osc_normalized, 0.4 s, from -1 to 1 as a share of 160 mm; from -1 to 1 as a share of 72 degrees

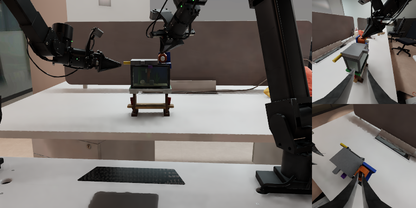R 472 -36 225, 60 45 -66, 62 -78 4, 8. L 420 114 181, 38 -91 -18, -92 -38 -2, 29. Camera -474 -85 264, 97 8 -23, 8 -100 0

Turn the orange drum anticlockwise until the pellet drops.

[0.002, 0.002, 0.001, 0.001, -0.002, 0.000, 0.46, 0.000, 0.000, 0.000, 0.000, 0.000, 0.000, 0.32]
